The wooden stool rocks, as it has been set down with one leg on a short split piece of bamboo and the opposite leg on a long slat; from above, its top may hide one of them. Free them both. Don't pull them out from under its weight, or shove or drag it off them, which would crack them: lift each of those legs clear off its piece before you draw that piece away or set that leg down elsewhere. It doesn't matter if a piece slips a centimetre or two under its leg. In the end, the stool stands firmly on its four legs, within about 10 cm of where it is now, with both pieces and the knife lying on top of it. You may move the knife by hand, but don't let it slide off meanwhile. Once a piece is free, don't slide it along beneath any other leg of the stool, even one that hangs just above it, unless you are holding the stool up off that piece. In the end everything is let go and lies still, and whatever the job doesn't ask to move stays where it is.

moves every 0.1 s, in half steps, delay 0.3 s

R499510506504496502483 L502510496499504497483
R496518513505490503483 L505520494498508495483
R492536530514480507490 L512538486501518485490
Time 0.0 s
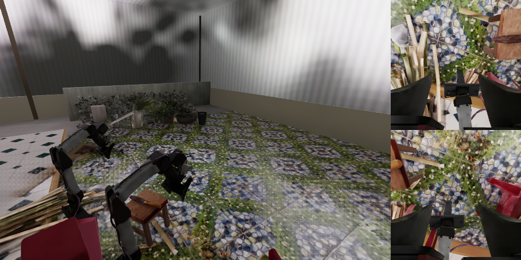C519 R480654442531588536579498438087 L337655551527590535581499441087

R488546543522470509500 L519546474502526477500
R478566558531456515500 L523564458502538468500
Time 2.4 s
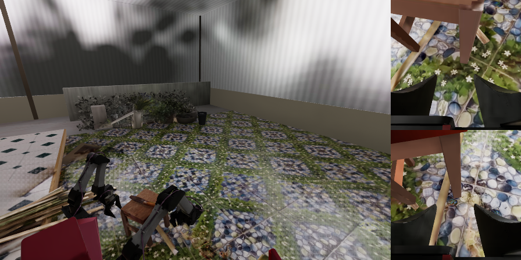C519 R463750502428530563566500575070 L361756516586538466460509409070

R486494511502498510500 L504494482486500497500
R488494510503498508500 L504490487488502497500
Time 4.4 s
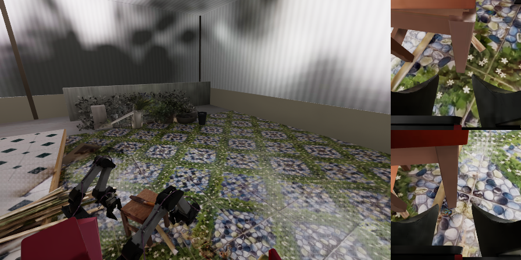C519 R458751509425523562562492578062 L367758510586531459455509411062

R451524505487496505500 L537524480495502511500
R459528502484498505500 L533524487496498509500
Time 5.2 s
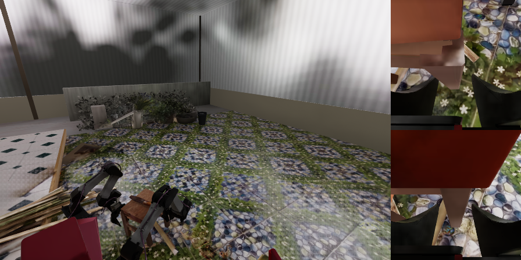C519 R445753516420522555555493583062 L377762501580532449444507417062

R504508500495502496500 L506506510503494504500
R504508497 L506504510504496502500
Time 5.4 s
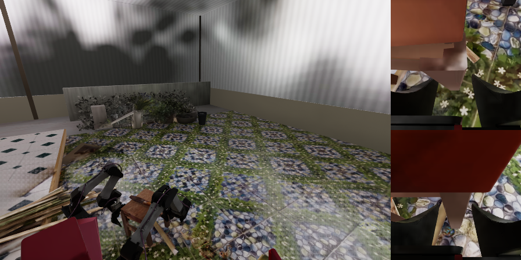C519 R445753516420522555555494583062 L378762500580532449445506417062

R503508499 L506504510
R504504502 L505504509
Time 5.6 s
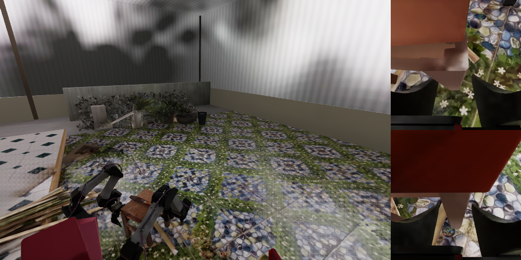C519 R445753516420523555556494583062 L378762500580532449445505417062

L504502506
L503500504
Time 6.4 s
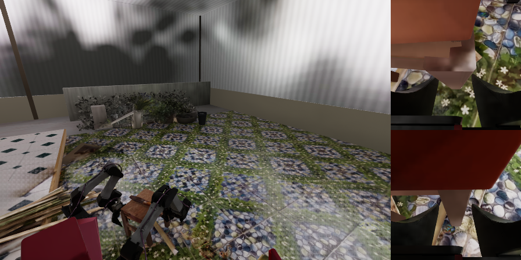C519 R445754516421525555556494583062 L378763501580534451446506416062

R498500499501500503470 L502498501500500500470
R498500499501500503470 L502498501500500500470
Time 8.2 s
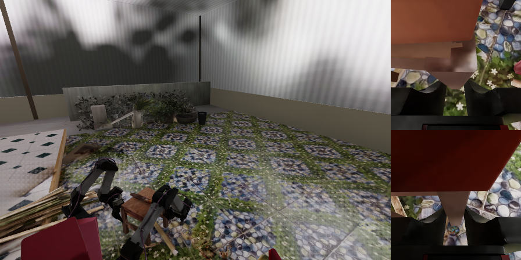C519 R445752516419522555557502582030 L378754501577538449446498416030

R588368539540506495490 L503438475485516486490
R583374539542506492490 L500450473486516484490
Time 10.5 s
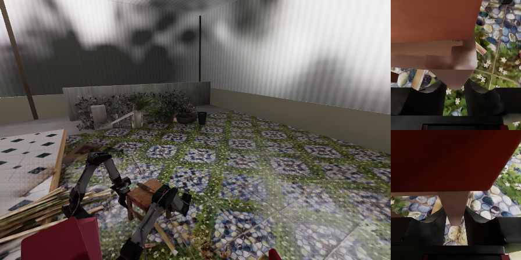C519 R450745529425517564565501576030 L381746521570541442437499423030

R611428565530528475490 L488530521488496497490
R612432562532526476490 L488534512488492497490
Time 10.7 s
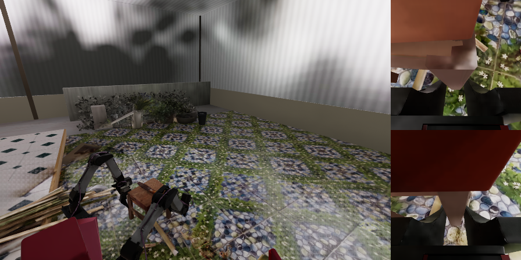C519 R450747530427518566567502574030 L381747525569541440435498424030

R611432561532524476490 L487536505488492497490
R611432559532524476490 L486536502487490498490
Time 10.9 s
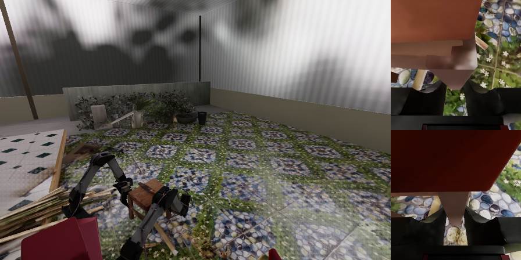C519 R450749531428518567568502573030 L381749526568541439434497425030

R613426560532524476490 L488530501488490497490
R612420562533524474490 L488526501488490497490
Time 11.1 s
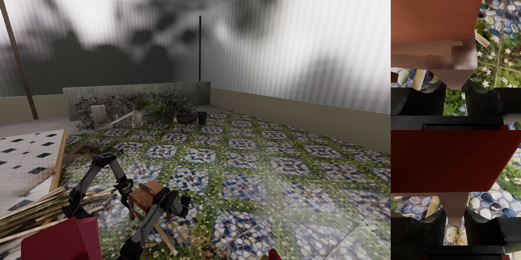C519 R450753531428518567569502573030 L381753527567541438433498426030

R592434554526518479490 L490520502488492497490
R571450546521514484490 L493520501490494497490
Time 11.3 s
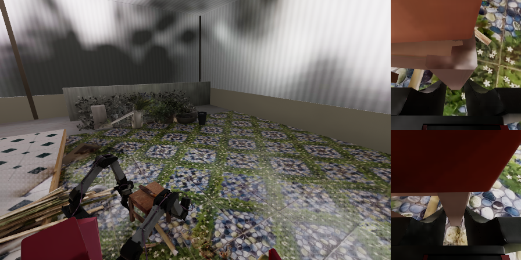C519 R449757531428518567569502573030 L380757527567541438433497426030

R550460538517510488490 L496516503495496496490
R533478527511508492490 L500512504497498496490
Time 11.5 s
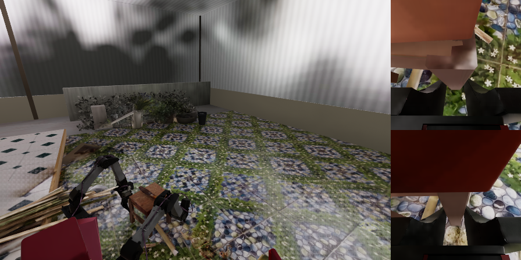C519 R449759531428518567569502573030 L380760527567541438433498426030

R514498516504506495490 L505512504500498496490
R496516505498502499490 L507512504502500496490
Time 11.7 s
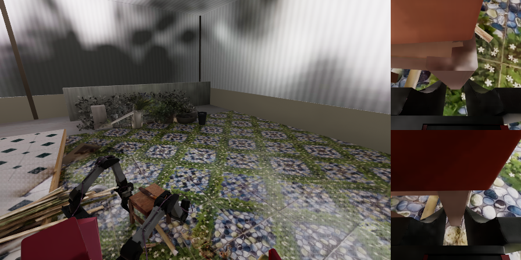C519 R449760532428518567568502573030 L380761527567541438433497426030

R500514504 L507508504
R507514504 L506506505
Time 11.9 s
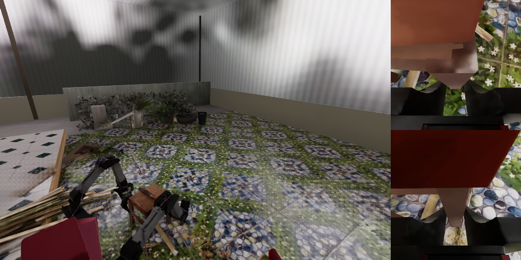C519 R449760532427517567568502573030 L380762527567541438433497426030

R507514504 L506506505
R507512504 L506506505
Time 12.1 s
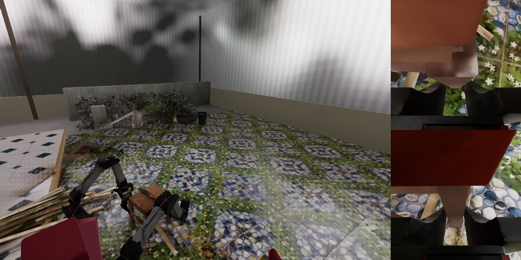C519 R449760532427517567568502574030 L380763527567542438433498426030

R507514504 L506506505
R507514504 L506506505
R507514504 L507504504
R507514504 L506504505
R507512504496504498540 L506504505498498495540
R507510504496504498540 L505502507498498495540
R511502501499504497533 L503494508498496495533
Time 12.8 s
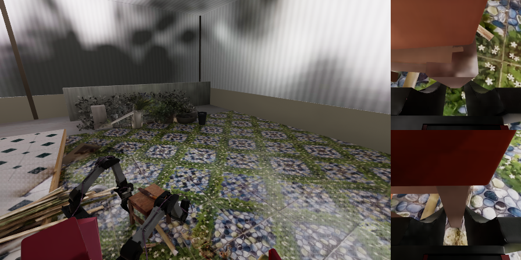C519 R449760532427517566568502574030 L380763527567542438433498426030

R515488501 L492490503
R523478494 L481482506497494496500
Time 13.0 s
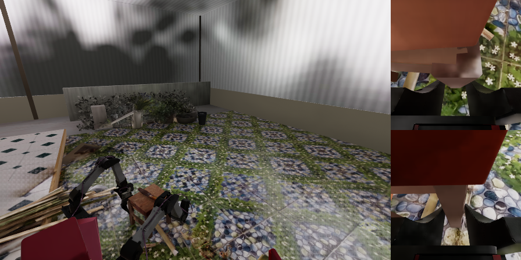C519 R449761532427517566568502574052 L380763528567542438433498426052

R531470486504502497500 L474476512500492496500
R540466477504504495500 L459470520502486496500
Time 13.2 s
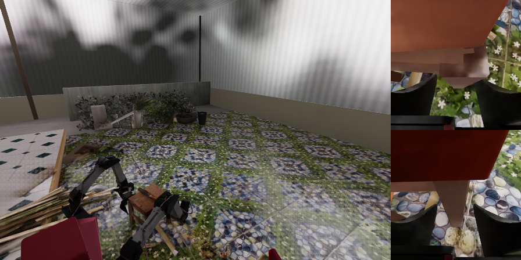C519 R448761532427517566568503574069 L381762529567541439433499426069

R556460472508506493500 L451464527505484498500
R553472459506510492500 L438466517514482503500
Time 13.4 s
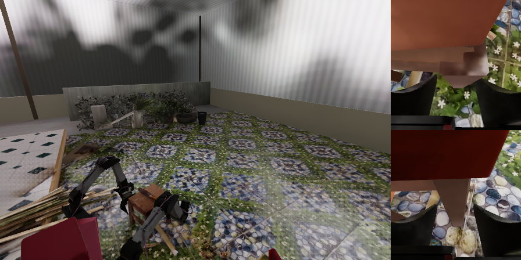C519 R448762531427517566568504574069 L381762529567541439433499426069

R544484455505512489500 L428476502523482507500
R512512444501512489500 L423494462531484519500
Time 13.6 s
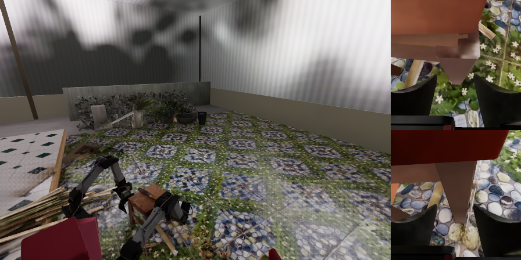C519 R449764528427518566568507573069 L377761530570541442437498423069

R489534437498514490500 L423508434534484530500
R468544438495516488500 L437524398528482543500
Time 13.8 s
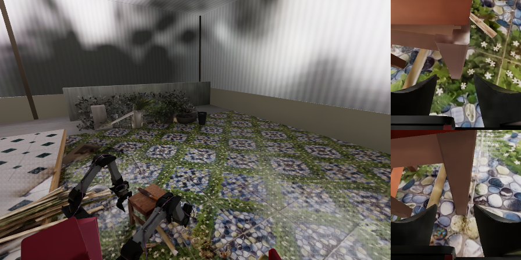C519 R452765525428519567569508572069 L374759532573542445440500420069

R455552438490518488500 L452540372519480552500
R455552447487518489500 L480552363508472557500
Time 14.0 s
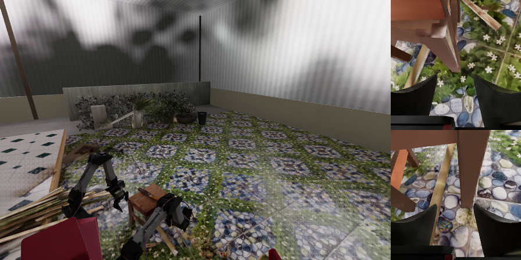C519 R452768519430520568571508570069 L369758531575548454443510418069

R453552455486516493500 L500558373501460561500
R468542469486514493500 L530562394496444554500
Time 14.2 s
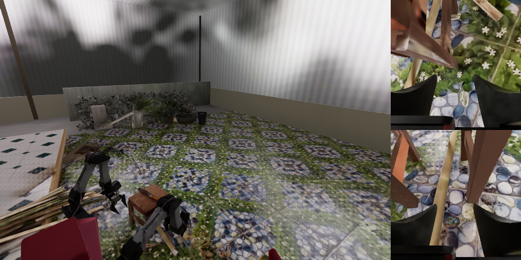C519 R449772513434522572574503568069 L366759523573559465444522420069

R485528481487514494500 L540566410496430549500
R499512493492512494500 L558562432497414538500
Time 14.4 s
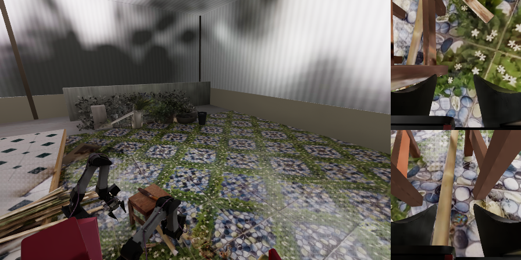C519 R446774510436523573575501566069 L367761513569565468442524422069

R504506495495510496500 L579552447503406526500
R504506493495508497500 L579548456497404519500
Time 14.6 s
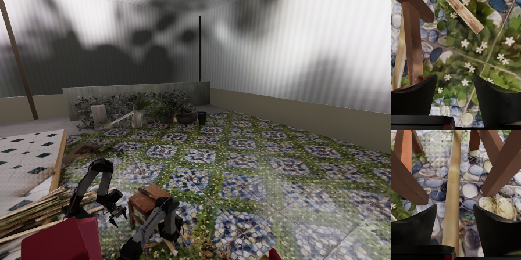C519 R441778506438527574577502564069 L373766498560575472442516420069

R502504492496506498500 L577546462494406513500
R500504491496504498500 L568538475492416507500
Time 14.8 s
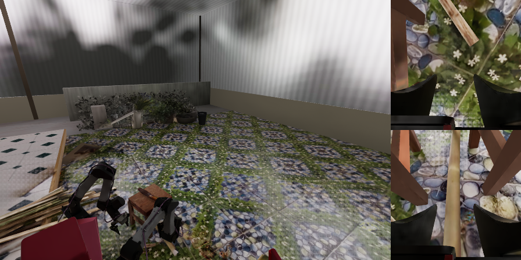C519 R441779507440528574578502563069 L380770489557580480453511413069

R500504491496504498500 L558532482490428502500
R501504494 L538522496491446500500
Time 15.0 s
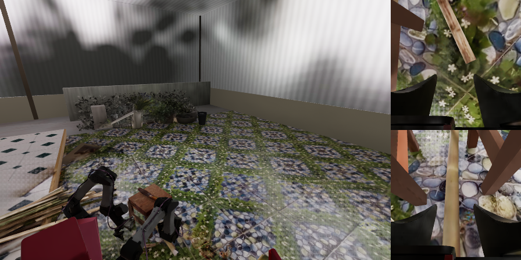C519 R441779507440529575579501562069 L388774483555582489469508405069

L520520505493460501500
L503516512498474504500
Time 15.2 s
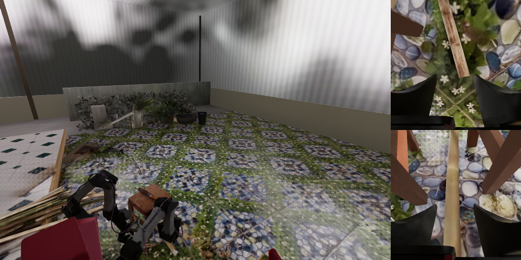C519 R441779506441529575579502561069 L395777478556583496487504401069

R501496503 L493514514503484504500
R501496503 L488512516506490505500
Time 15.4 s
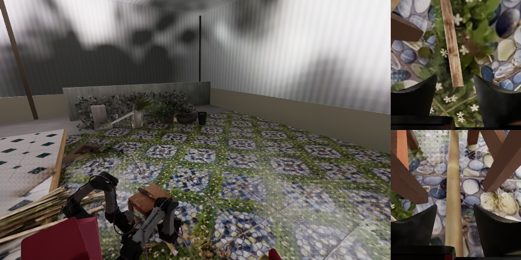C519 R441780505442530575580502560069 L400778476557582499499500400069

R501496503 L486512515506492505500
R501494503 L486512515507494504500
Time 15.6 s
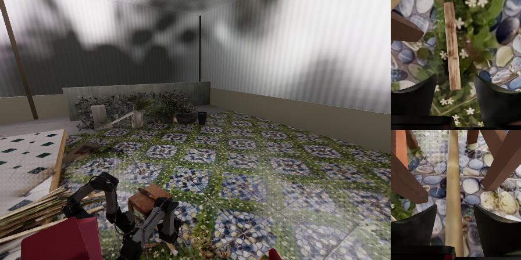C519 R441780505442531576580502560069 L401778476557582500504498400069

R501496503 L488512516507496504500
R501496503 L489510513507496504500
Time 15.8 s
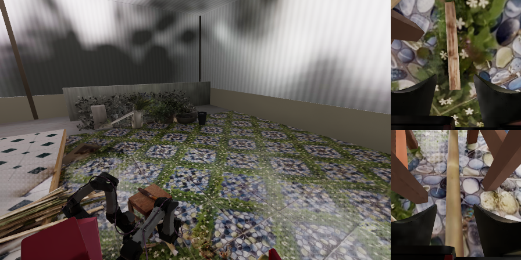C519 R441780505442531576580502560069 L401778476557582501505497400069

R500496504 L491506509505498503500
R501496503 L495502506
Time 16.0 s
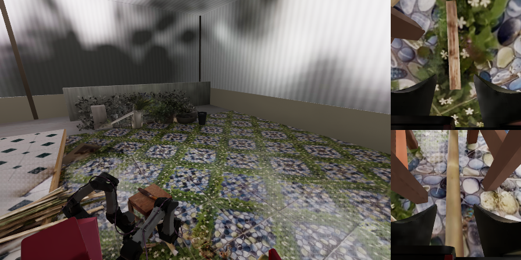C519 R441780505442531576580502560069 L401779477556583502507498400069

R501496503 L495502502
R501496503 L496502500
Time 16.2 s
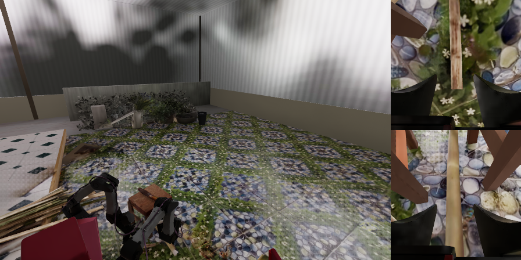C519 R441780505442531576580502560069 L400779478556583504507500400069

R501496503 L496502500
R501496503
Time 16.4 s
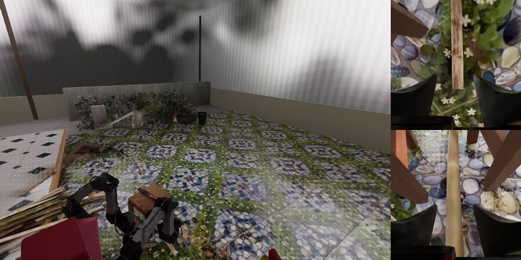C519 R441780505442531576580502560069 L400780478556583505508500400069

R501496503
R501496503
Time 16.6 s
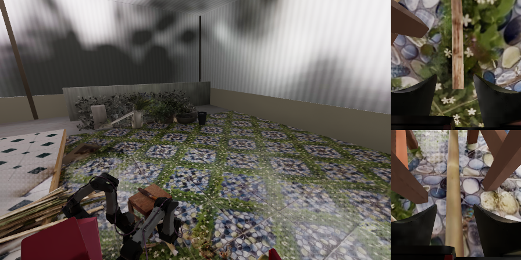C519 R441780505442531576580502560069 L400780478556583505508501400069

R501496503
R501496503
R501496503
R501496503
R501496503
R501496503
R501496503
R501496503
R501496503
R501496503
R501496503
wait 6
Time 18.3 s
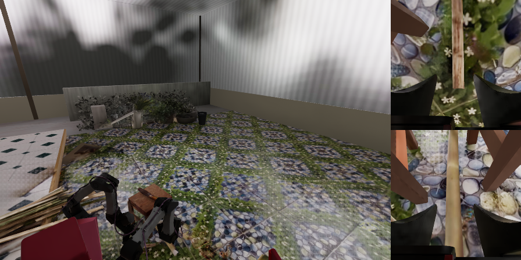C519 R441779506442531576580502560069 L400780478555583505508501400069

R496504503499500502493 L505502498500500500482
R492508507499500502493 L510506498500500500482
R484514514500498500495 L523512498500500500490
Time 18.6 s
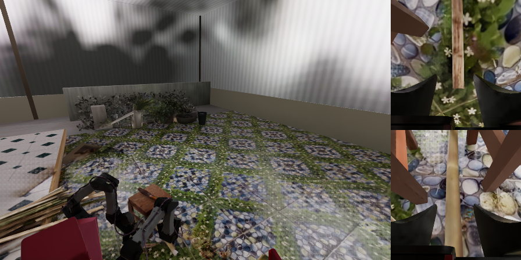C519 R441779506442530576580502560069 L400780478555583505508501400069

R480522523 L540514495
R476534526 L556514494499498493500
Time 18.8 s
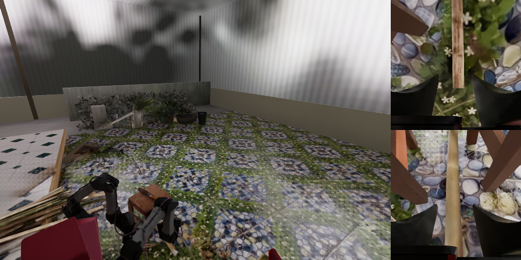C519 R441779506442530576580502560067 L399780478555583505508501400062

R474552521492502503500 L558516495497498492500
R474568507488504503500 L547520499498498495500
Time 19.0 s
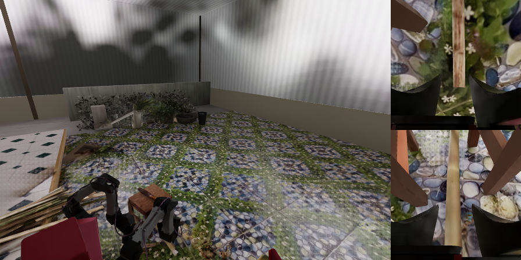C519 R440778508441529575579500562062 L399782478553585506508502400052

R476572499487506505500 L538522501
R480568495487506505500 L529518501
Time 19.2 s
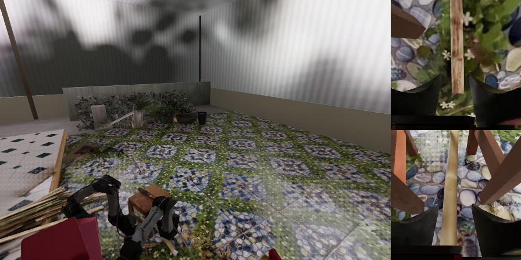C519 R438777512440527575577497563062 L402784478553584505508501400052

R485564495487506505500 L525516499
R490556493489506504500 L525510499499498493500
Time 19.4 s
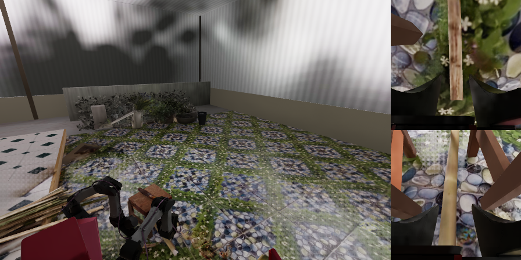C519 R436778514439527575577496564062 L404786477553584505508501400052

R494552490489506504500 L529502501499498493500
R497550483488506503500 L529496501500498491500
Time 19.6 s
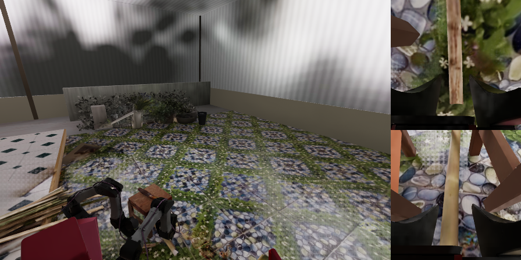C519 R434781516439528574577498564062 L404789477552585505508501400052

R498548481488506503500 L526496502499498493500
R496546480488506503500 L523496502499498493500
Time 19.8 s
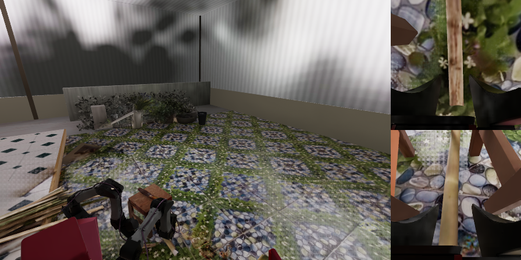C519 R434782517439528574577498564062 L404791477552585505508501400052

R496546480489506504500 L523496502499498493500
R496546480489506504500 L523496502499498493500
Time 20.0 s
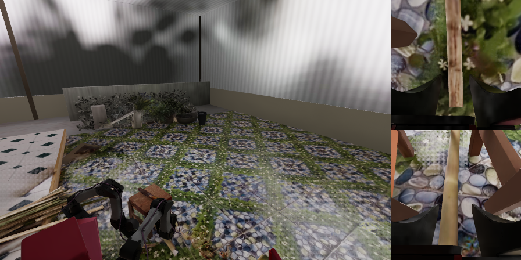C519 R434782517439528574577498564062 L404791477553585505508501400052

R497540479490504502500 L517496502
R499522488496502500500 L513498502
